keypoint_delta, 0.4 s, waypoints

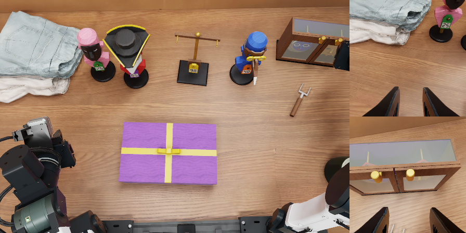R 463 687 428, 16 68 72, 98 0 -21, 37. L -293 694 193, -17 57 80, 98 -1 21, 22. Camera 899, 0 94 33, 100 0 0

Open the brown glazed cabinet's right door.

R507520531504498504511498496 L500500500500500500500500500
